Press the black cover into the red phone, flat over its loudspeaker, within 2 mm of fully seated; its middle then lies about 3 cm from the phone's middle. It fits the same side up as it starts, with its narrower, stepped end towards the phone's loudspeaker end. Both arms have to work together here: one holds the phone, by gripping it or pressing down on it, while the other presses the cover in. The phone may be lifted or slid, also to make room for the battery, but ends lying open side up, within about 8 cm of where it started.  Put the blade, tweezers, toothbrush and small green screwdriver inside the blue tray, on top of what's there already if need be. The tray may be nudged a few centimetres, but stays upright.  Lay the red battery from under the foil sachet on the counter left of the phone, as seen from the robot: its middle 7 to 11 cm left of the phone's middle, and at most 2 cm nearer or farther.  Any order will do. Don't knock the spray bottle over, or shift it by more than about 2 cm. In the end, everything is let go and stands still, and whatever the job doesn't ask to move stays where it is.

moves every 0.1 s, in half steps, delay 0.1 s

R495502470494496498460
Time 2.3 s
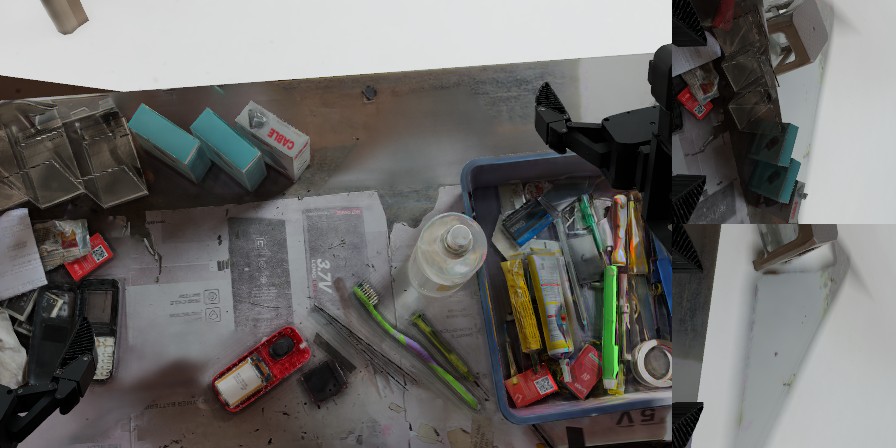C578 R566697332487561578598497519106e584653200 L427692273518557580598498480105e439625145

R489504439486492495460
R485504425484490495460
R488500451490492498460e537488484
R488502451490492496460e539486486
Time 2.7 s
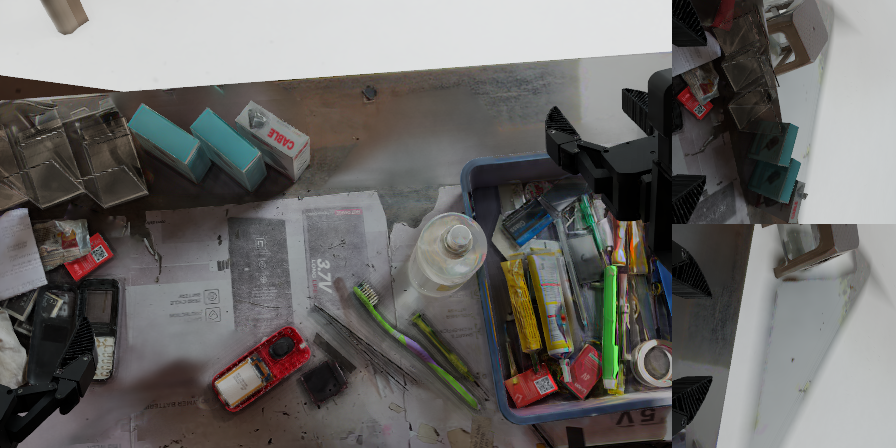C578 R564698320484569571597497524060e588652196 L427692273518557580598498480105e439625145

R493504438486490493466
R483504425484490495479
R490502451490494496491
R488502451490492496500
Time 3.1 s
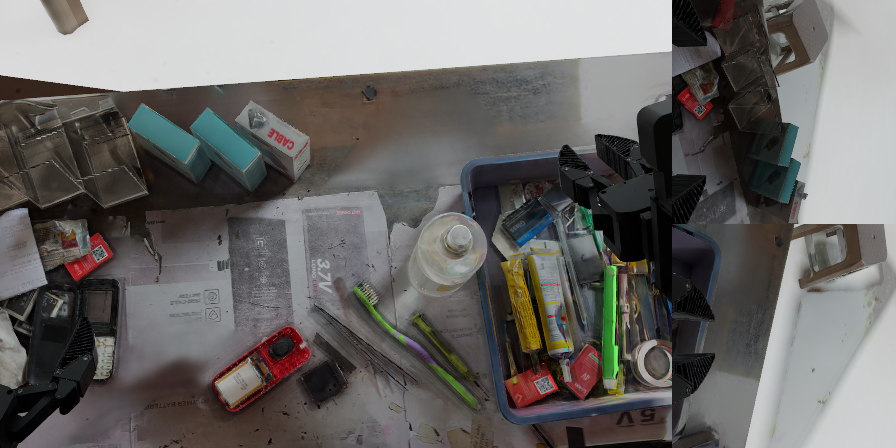C578 R563699310484575564596496529028e593649193 L427692273518557580598498480105e439625145

R487504435486490495500e527486483
R483504425484490495500
R494502452490494496500
R490500451490492498500
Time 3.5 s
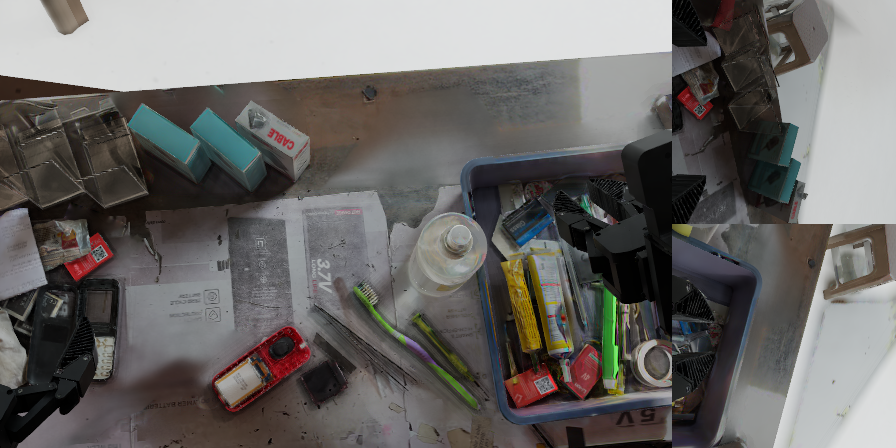C578 R561700298483581556594495535026e596647190 L427692273518557580598498480105e439625145

R489504435486490495500
R483504425484490495500
R488502449490492498500
R488500451490492496500e514492495
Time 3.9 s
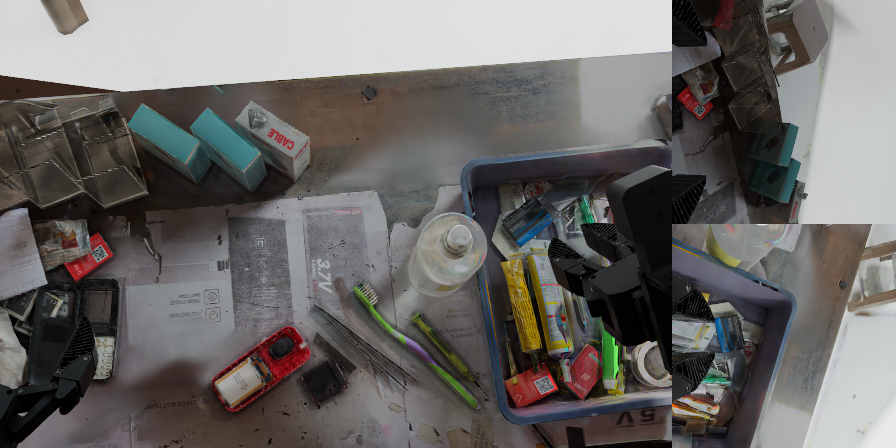C578 R559700286483586548591496541026e598646188 L427692273518557580598498480105e439625145

R487504435486490493500
R489502429484490493500
R500504454488494495500
R496504454486494493500e550484540
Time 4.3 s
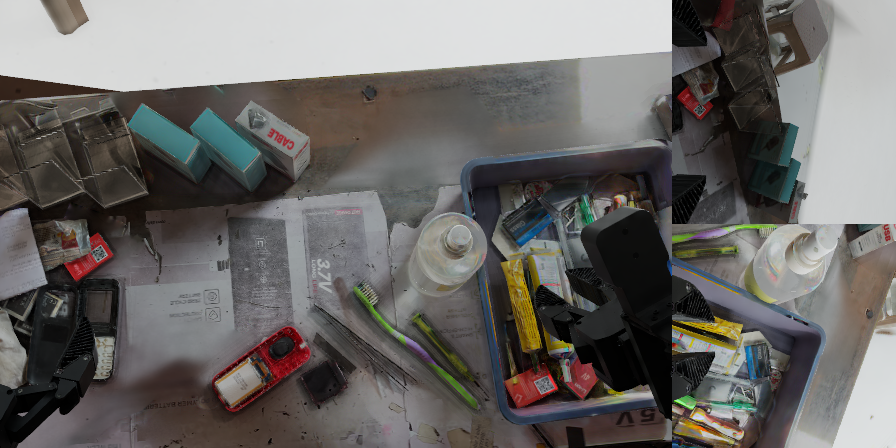C578 R555701273481590539588498547026e604643188 L427692273518557580598498480105e439625145

R485506445482490491500
R477510437480488491500
R484508461486492493500e526494539
R467510470488490493500e514504553
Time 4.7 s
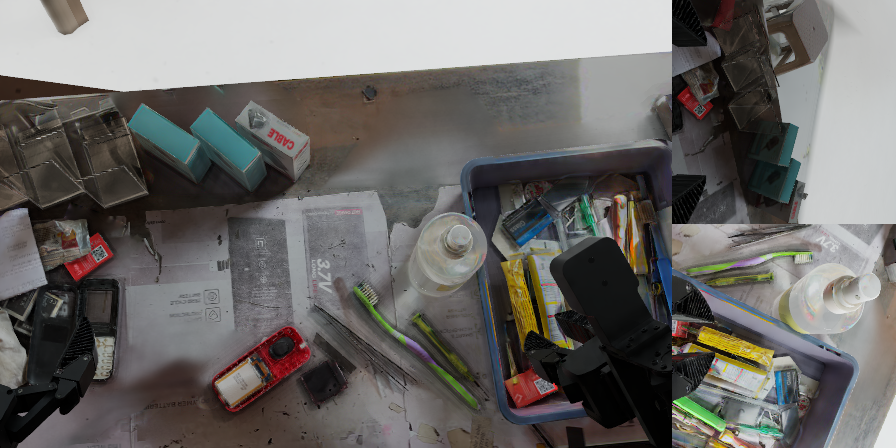C578 R551702262484595527586499552026e609642196 L427692273518557580598498480105e439625145

R451512470486486489500
R434514463484482491500
R461510478490488496500e511498565
R456508492494490496500e514490585
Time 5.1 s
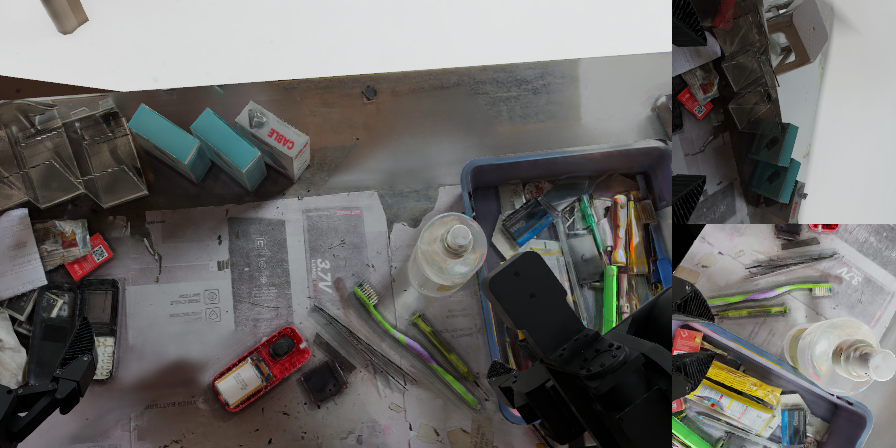C578 R542704256487598517581500559026e609644210 L427692273518557580598498480105e439625145

R446508501494488490500
R428510499490484492500
R458508504496486492500
R459508510496488492500e473480599
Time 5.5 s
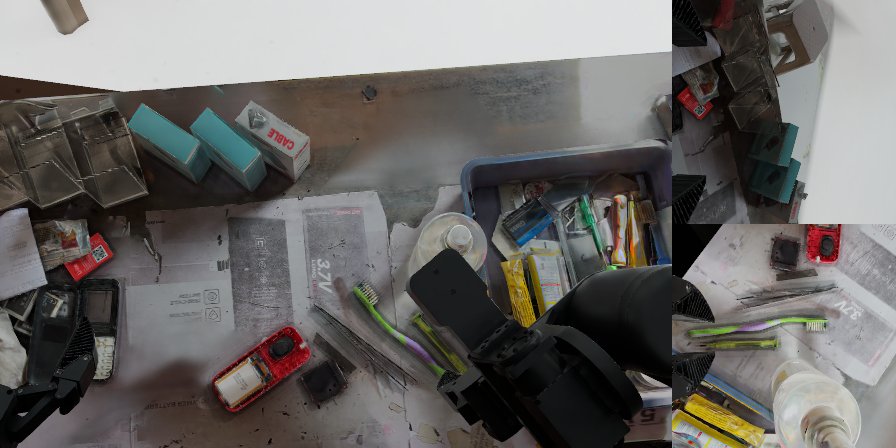C578 R530705255491599511577500564026e609641231 L427692273518557580598498480105e439625145

R442510509492488492500
R429508519494486492500
R453506516498490494500
R457516518496490494500
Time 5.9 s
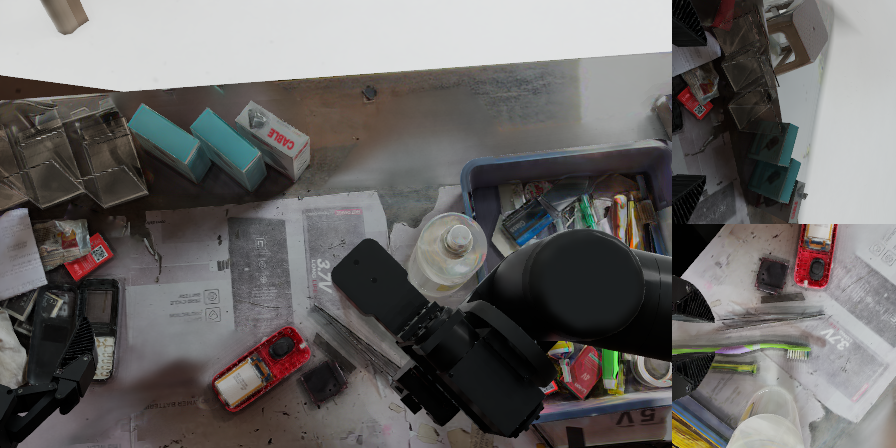C578 R519707256495600505572500570026e599638250 L427692273518557580598498480105e439625145

R447528516492490494500e429486561
R439528519492490494500e421476568
R465518518498492494500
R481524517
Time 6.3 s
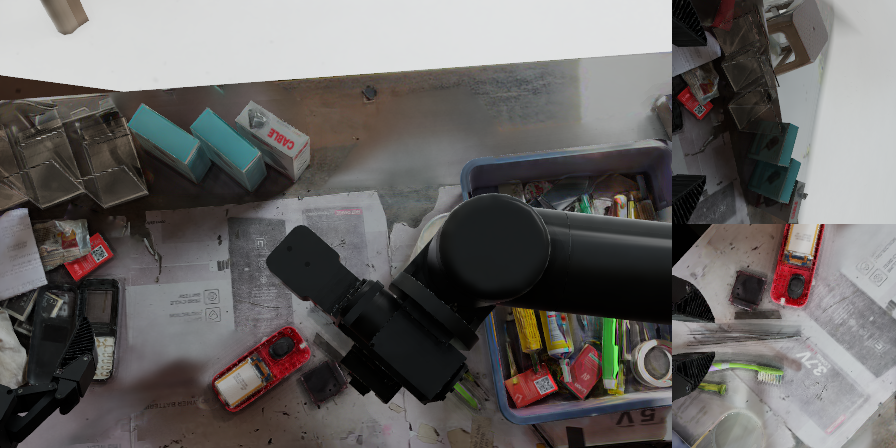C578 R509712259499600500567501574026e587636260 L427692273518557580598498480105e439625145

R487532513e477484525
R489532514e481480527
R495524516
R496520510
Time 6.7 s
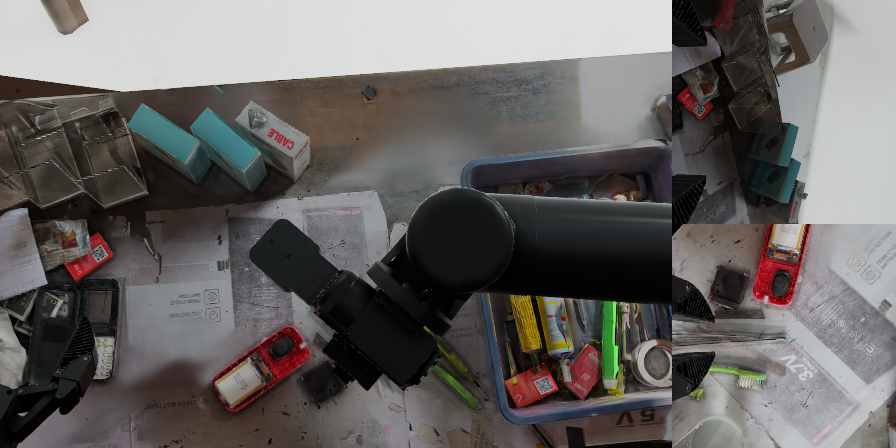C578 R506717262499600500566501575026e582633264 L427692273518557580598498480105e439625145

R494516508
R494514506e487488513
R496512506e487486515
R498512508
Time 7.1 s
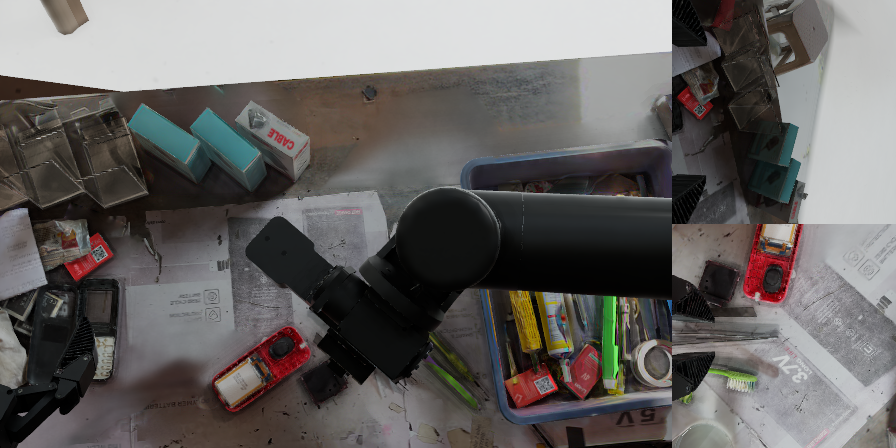C578 R505721263499600500566501575026e580633265 L427692273518557580598498480105e439625145

R496514508
R496508504
hold
hold
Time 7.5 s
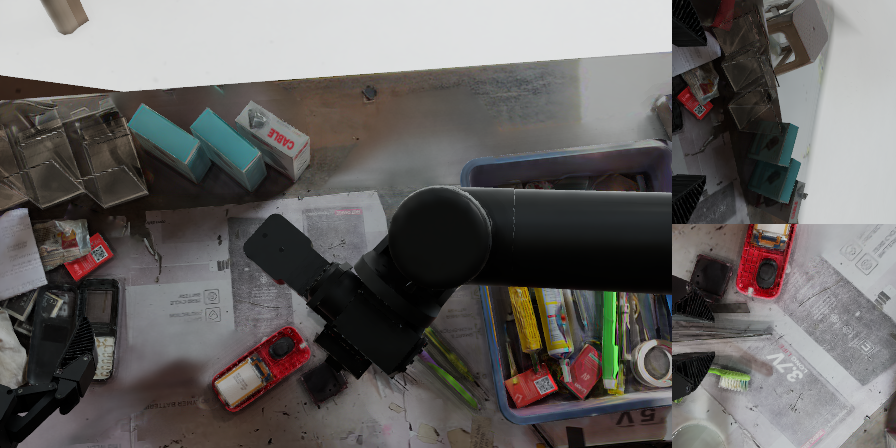C578 R504722264499600500566500575026e579632266 L427692273518557580598498480105e439625145

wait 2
R498506500500498500500
R498512498
R498512498500498498500
R500514496
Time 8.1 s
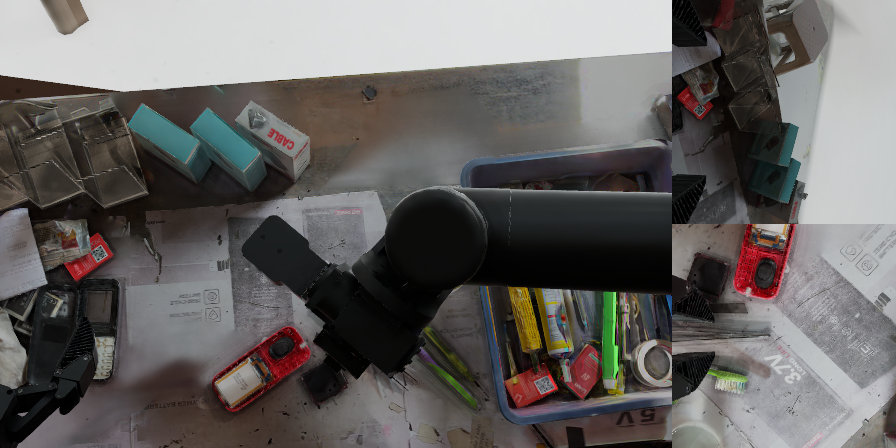C578 R504724264499600501566500576026e578632266 L427692273518557580598498480105e439625145

R500516496
R502514496
R500510496
R498508496
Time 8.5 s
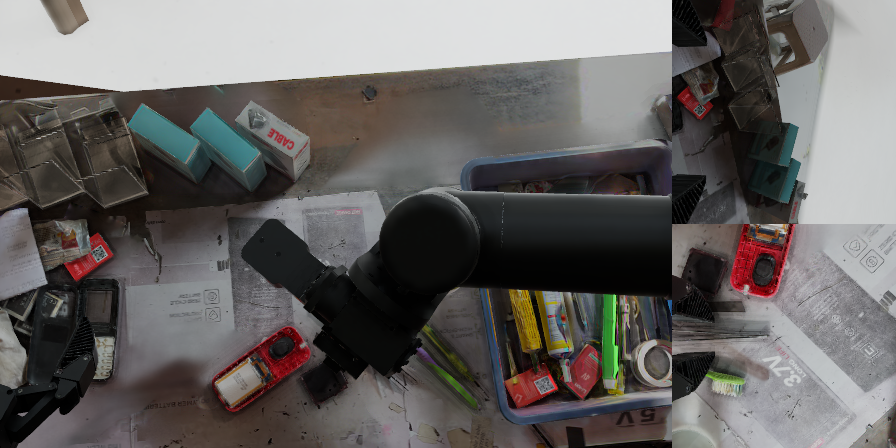C578 R504726264500600501565499576026e577633266 L427692273518557580598498480105e439625145

R500508496
R500510496
R500510496
R500508496
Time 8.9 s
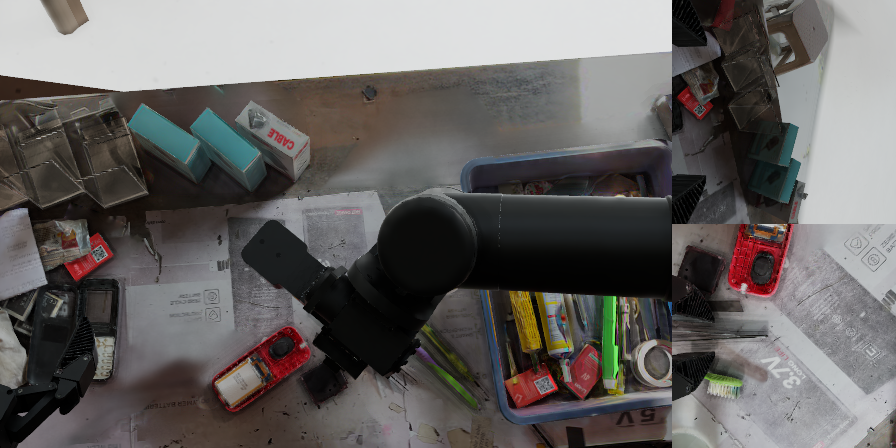C578 R504728264500600501565499576026e577633266 L427692273518557580598498480105e439625145

R500508496
R500510496
R500500500
R500500500
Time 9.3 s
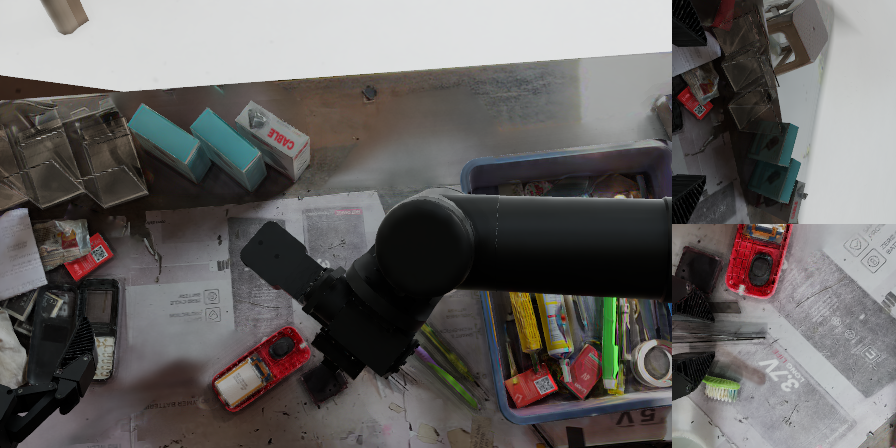C578 R503728264500600501565500576026e576633265 L427692273518557580598498480105e439625145

hold
hold
R500500498
R500498498
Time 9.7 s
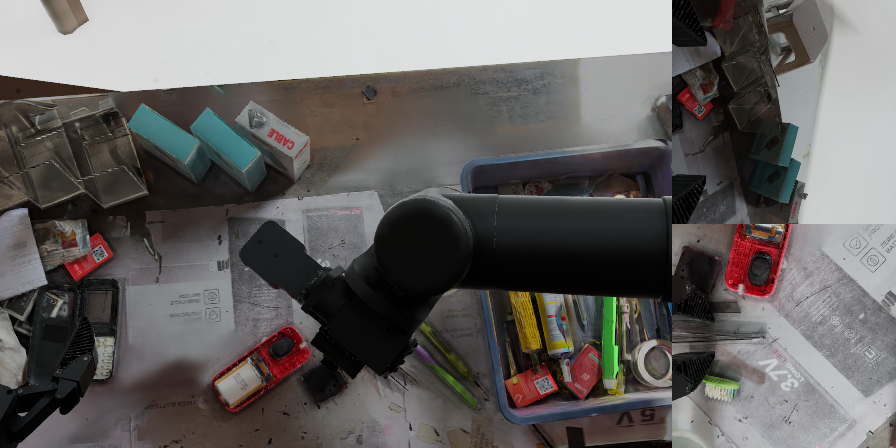C578 R503728264500600501565500576026e576633266 L427692273518557580598498480105e439625145

R500498498500500500474
R500498500500500502474
R500498500500500502483
hold
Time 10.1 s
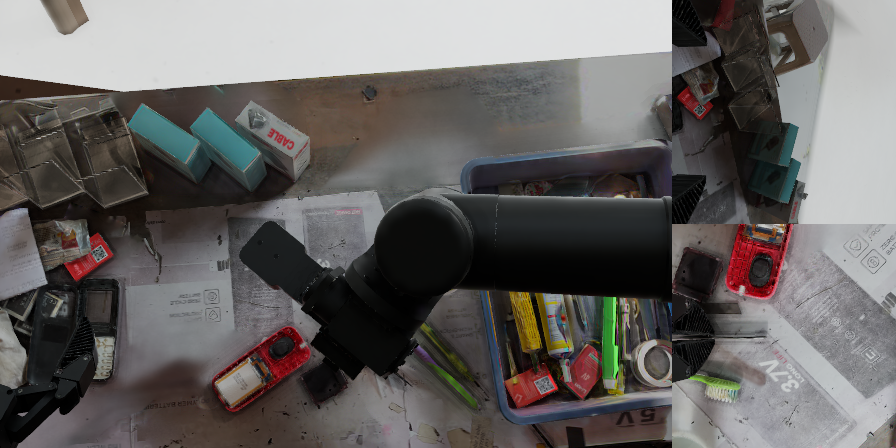C578 R503728264500600500565500576003e576633266 L427692273518557580598498480105e439625145

hold
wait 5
R506458494
R512416491
R529404487502502500498
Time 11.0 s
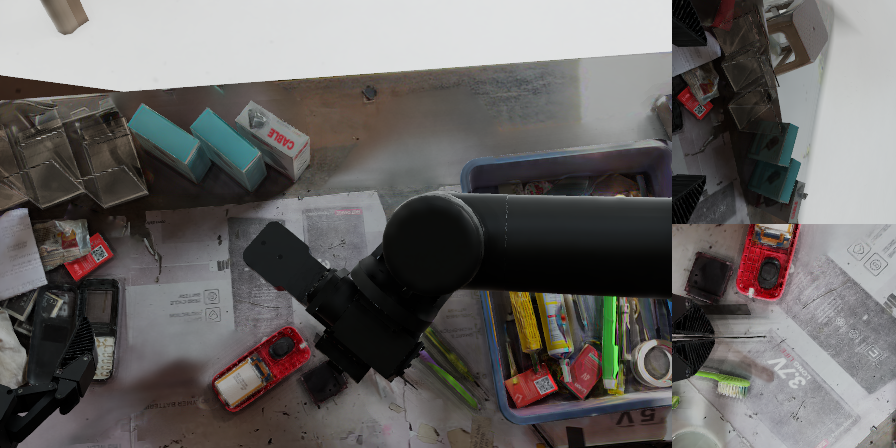C578 R505723263500600500565500576003e580632266 L427692273518557580598498480105e439625145

R549412484502506500498
R561442479500508502498
R561462481500510502498e574462503
R561474477500510500498e568456505
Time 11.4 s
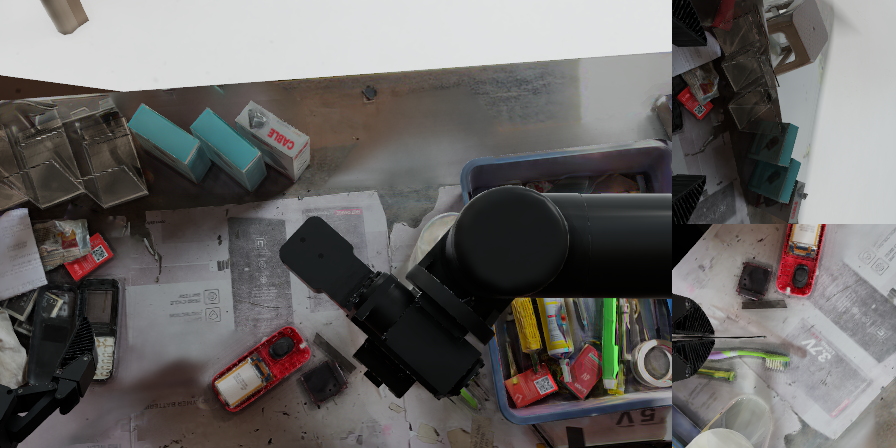C578 R514708259499600500569500572003e593628265 L427692273518557580598498480105e439625145

R565478483502508498498
R569482481500510500498
R567484483500510500498
R566486491498512500498e565458479
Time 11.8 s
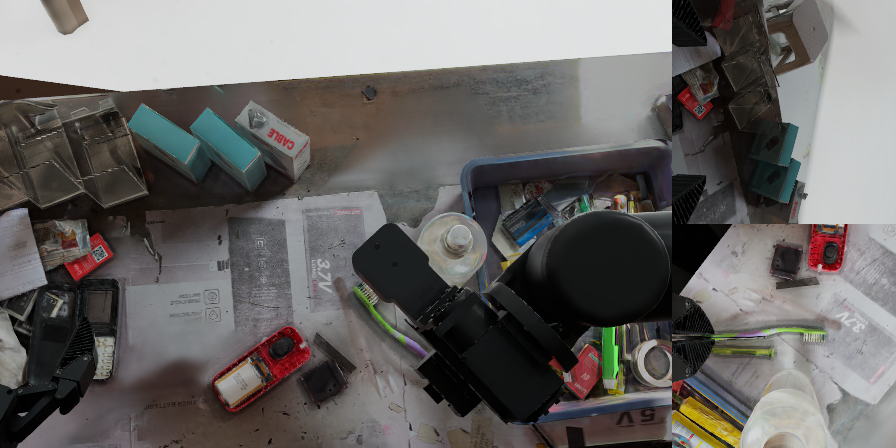C578 R528704256500600501574500567003e607621263 L427692273518557580598498480105e439625145

R570490503500514500498e565452479
R573492513502514498498
R565498521500518498498
R560502535500522500498
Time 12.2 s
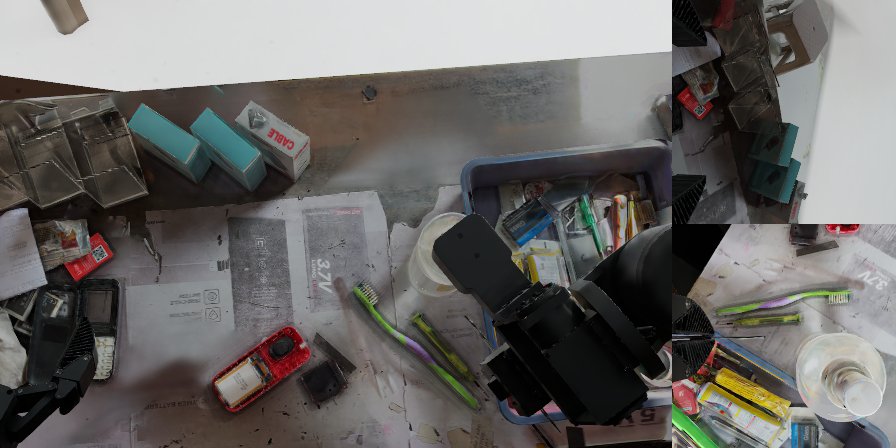C578 R542702256500600500581500559003e620613257 L427692273518557580598498480105e439625145

R560502543502524500498
R558508551502524498498
R552512554500522498498
R549514556500522498498
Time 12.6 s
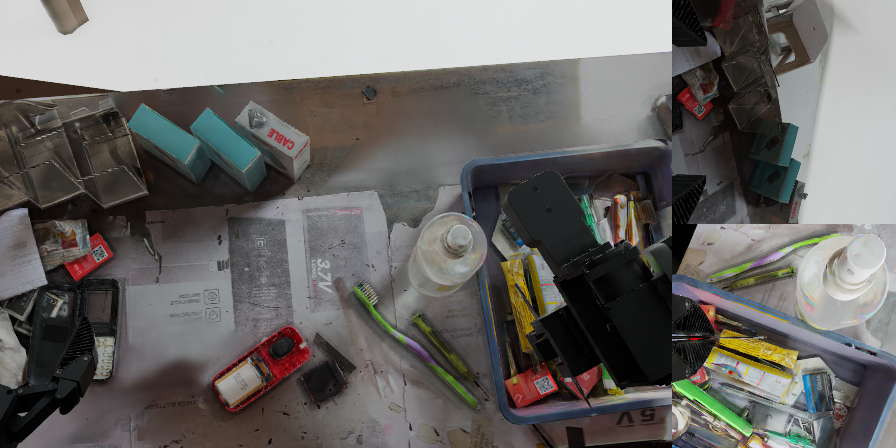C578 R553703264500600500589500545003e627607251 L427692273518557580598498480105e439625145

R548526550500522498498
R544536544500522500498
R540538538500518500498
R527524521500512498498
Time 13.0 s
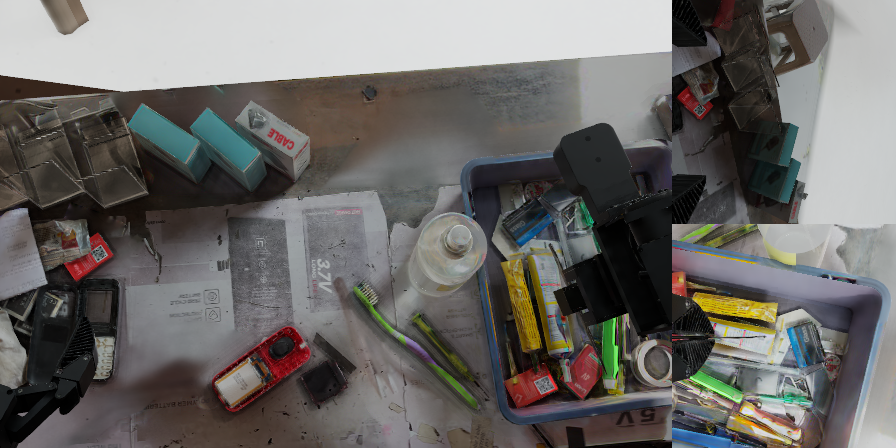C578 R562709274499600500595500530003e630606249 L427692273518557580598498480105e439625145

R516526511
R510532506
R508534502
R506528500
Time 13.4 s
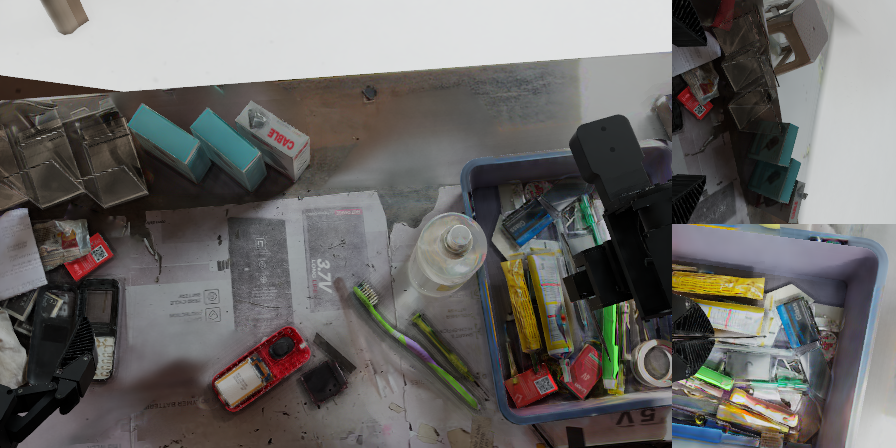C578 R565714276500600501596500528003e629606249 L427692273518557580598498480105e439625145

R504522500
R504518500
R504518498
R504518498
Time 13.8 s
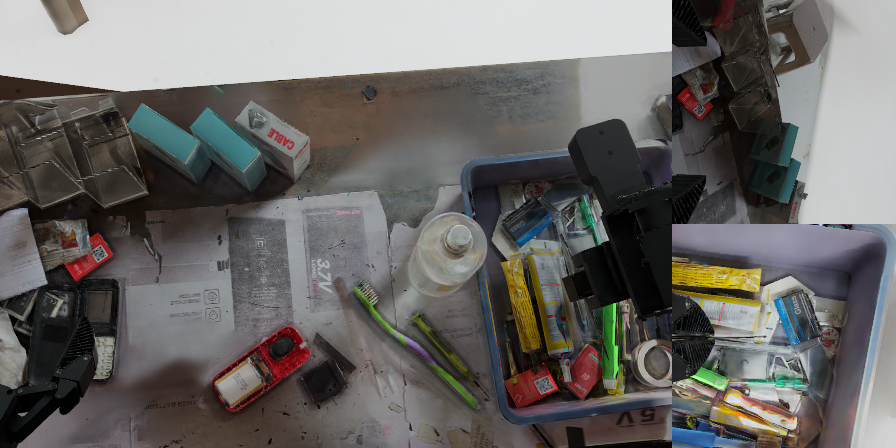C578 R566718277500600501596500528003e628608249 L427692273518557580598498480105e439625145

R502516500
R502514500
R500510500
R500506498
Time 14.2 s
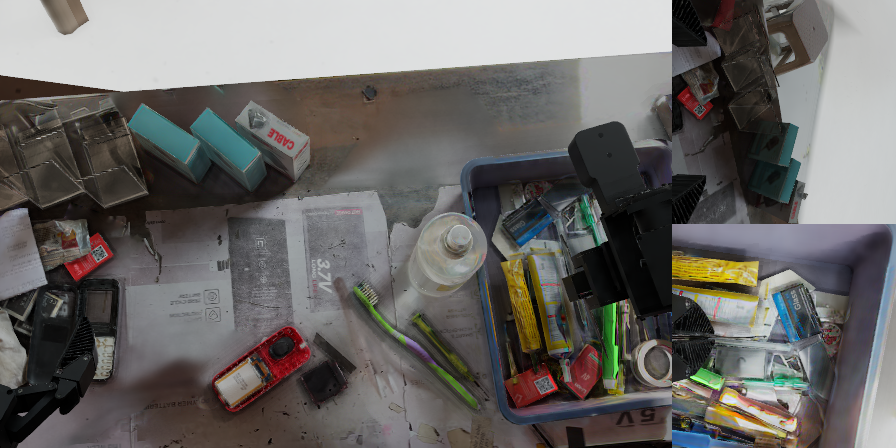C578 R566720277500600501596500528003e628609249 L427692273518557580598498480105e439625145

hold
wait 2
R500502498500498500522
R498500498500498500522
R498500498500500500517
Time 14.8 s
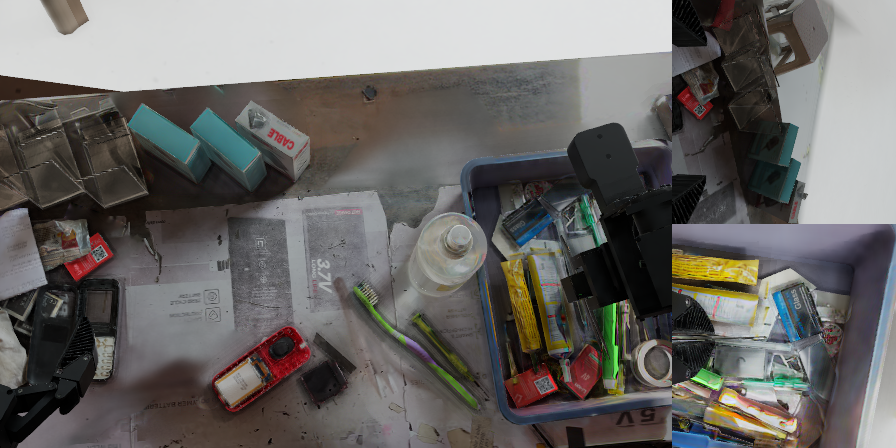C578 R566721277500600501596499528011e628609250 L427692273518557580598498480105e439625145

R498500500500500500507
hold
hold
hold
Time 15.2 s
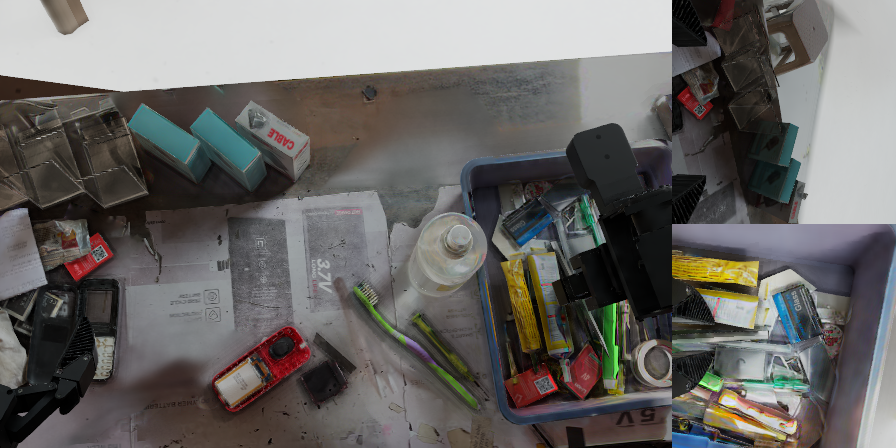C578 R566721277500600501596500528023e628609250 L427692273518557580598498480105e439625145

hold
R484460491
R469422485
R445416485504494500494
R435430481506488498494
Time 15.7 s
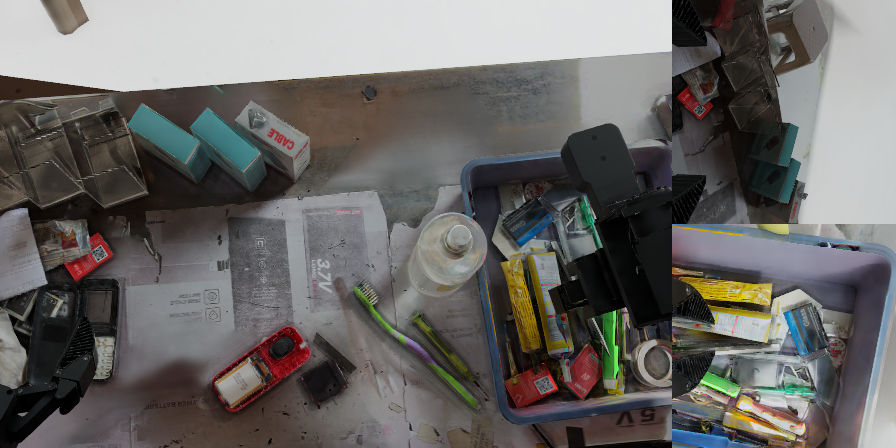C578 R562712274502600500596498529023e628608250 L427692273518557580598498480105e439625145

R425458471504480496500
R429480471504476494500
R437490471504478494500
R437496471504478494500
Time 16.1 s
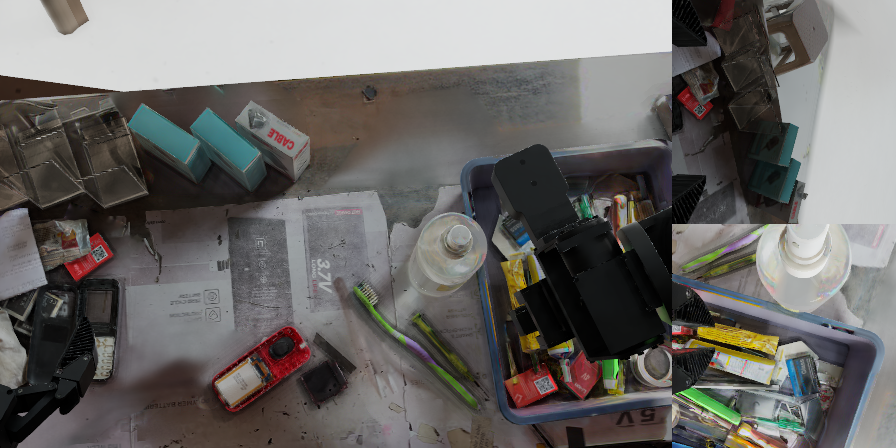C578 R549704268506600504591493541018e622611256 L427692273518557580598498480105e439625145

R433504471504478494500
R431506471504478494500
R435514479504480494500
R433520485504482494500e416512550
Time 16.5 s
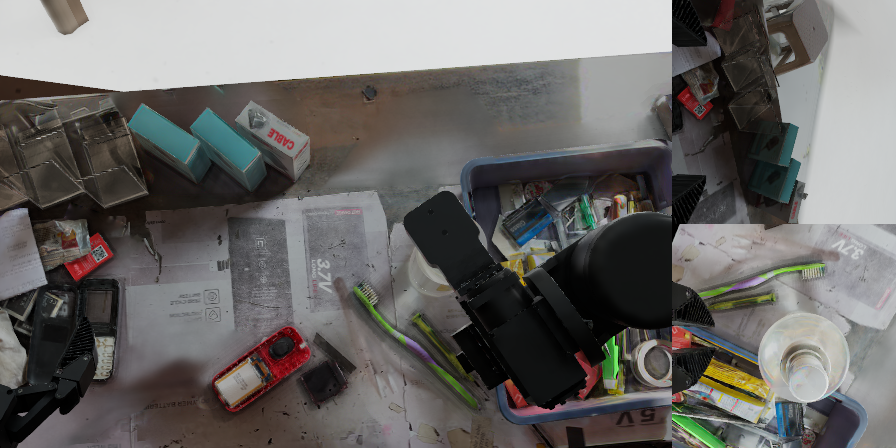C578 R536704263510599508583487554018e609618263 L427692273518557580598498480105e439625145

R436520489504484494500e413502552
R440526501504480492500
R444534507504480492500
R448534508504484492500
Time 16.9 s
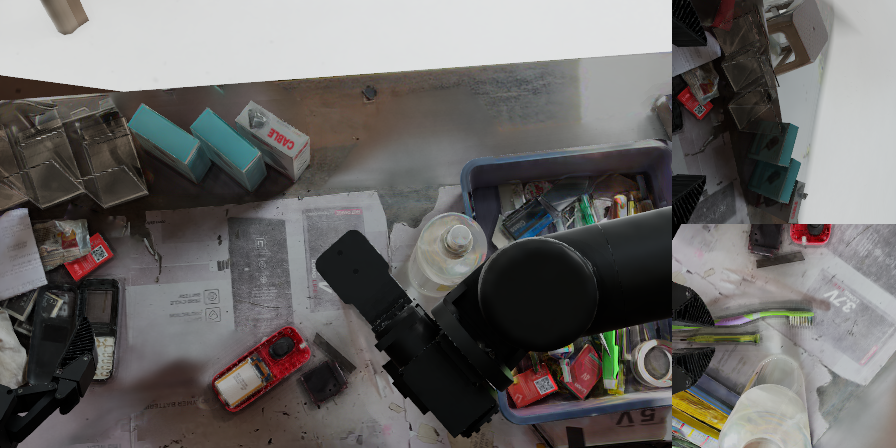C578 R521710261513598513573482566018e591620272 L427692273518557580598498480105e439625145

R468522507504490496500e441482529
R484526507e459474526
R495528518
R495528516
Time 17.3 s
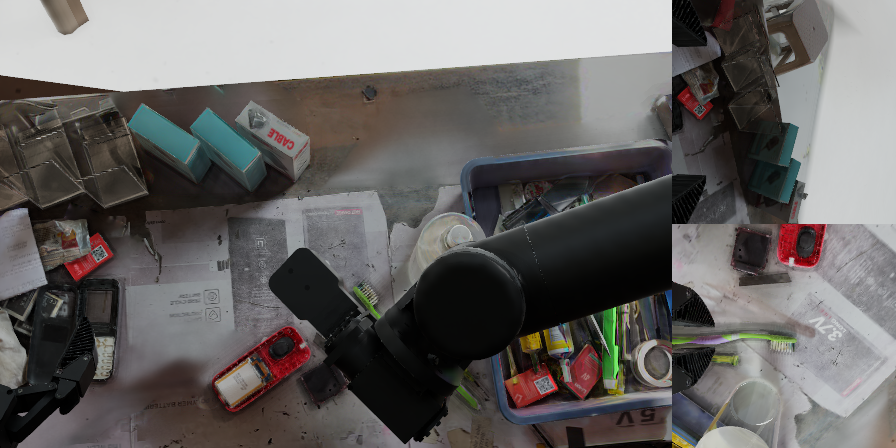C578 R516715261514598514570480569018e581620275 L427692273518557580598498480105e439625145

R494524510
R494522506e478492509
R496518504e477488511
R497512512502498498500
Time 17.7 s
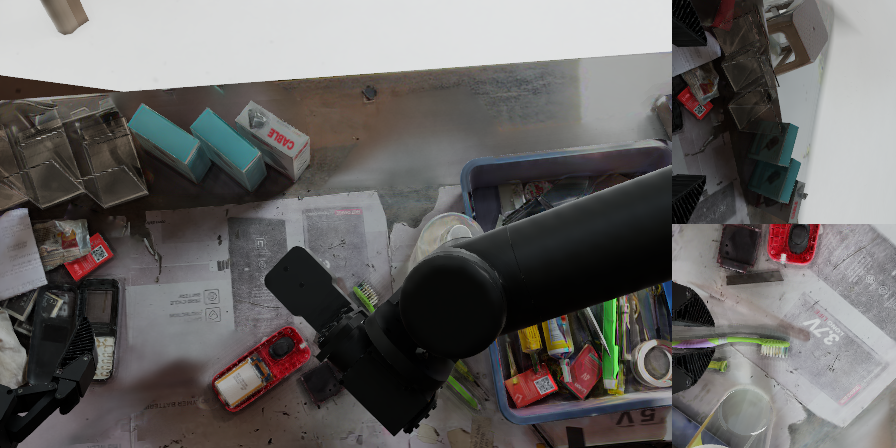C578 R515720262514598514570480569018e578620276 L427692273518557580598498480105e439625145

R498514510
R496514508
R496512506
R498508502
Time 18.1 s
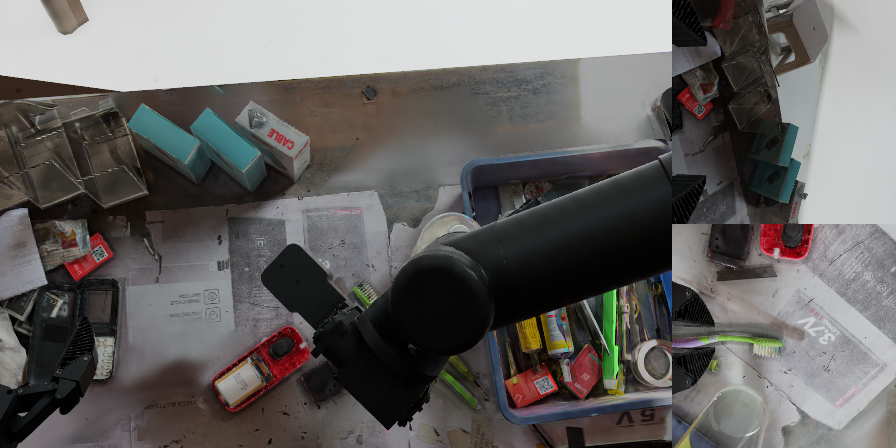C578 R515722264515598515569479569018e576619277 L427692273518557580598498480105e439625145

hold
hold
hold
R504508502
R508512504
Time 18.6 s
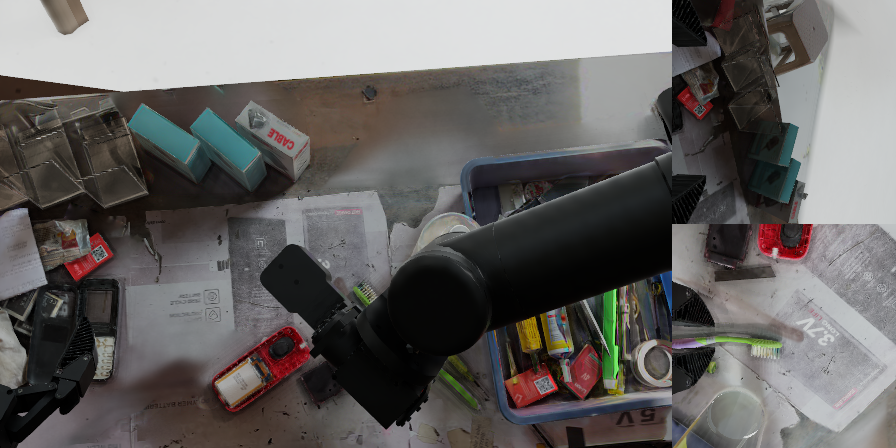C578 R514723264514598515569479569018e575619276 L427692273518557580598498480105e439625145

R512512505500498500500
R510512504
R508514504
R506516504
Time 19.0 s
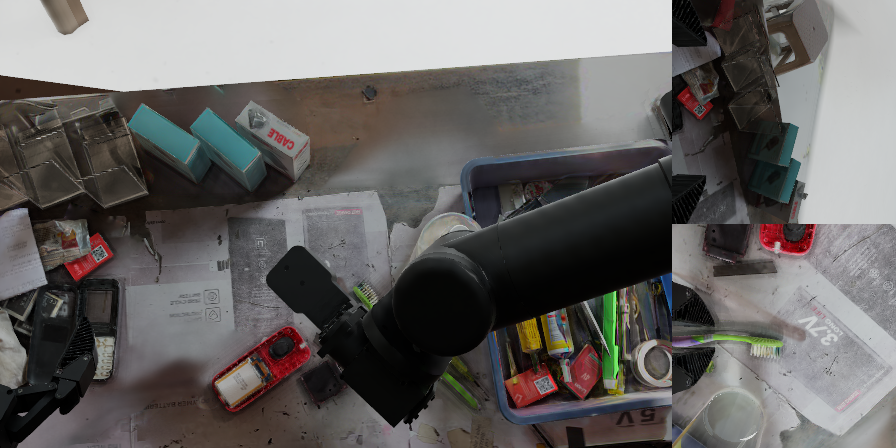C578 R516725264514598515568479570018e576620276 L427692273518557580598498480105e439625145

R504512502
R502506500500500498482
R498502500500500500482
R500500500500500500489
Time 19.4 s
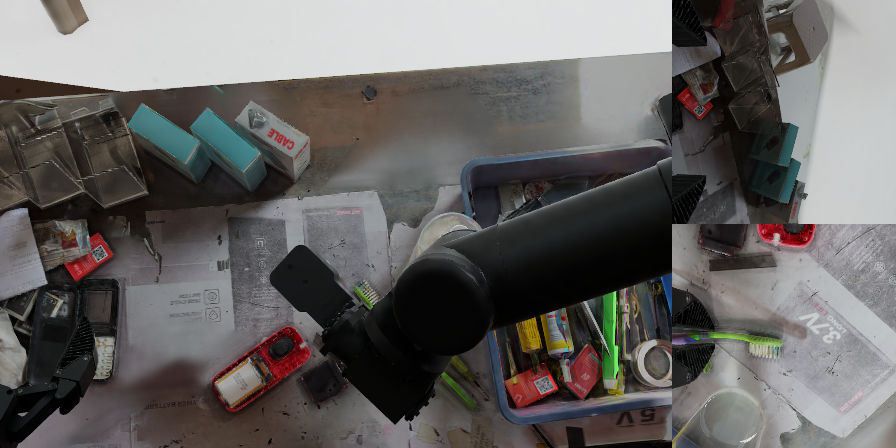C578 R516727265514598515568479570010e575620276 L427692273518557580598498480105e439625145

R500500500500500500492
R500500500500500500492
R500500500500500500492
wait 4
R496456492
R493410484
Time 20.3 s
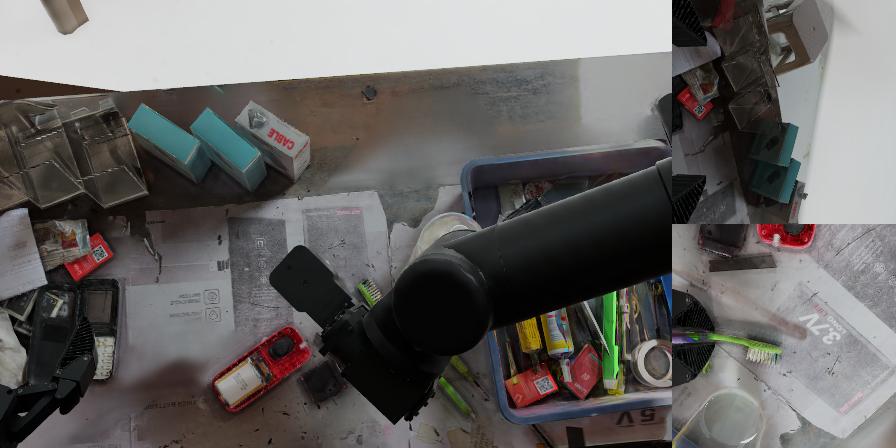C578 R516726264515598515568479570009e576620276 L427692273518557580598498480105e439625145

R493390482
R503392478
R525414469498512506492
R540434464495526512492e572460503
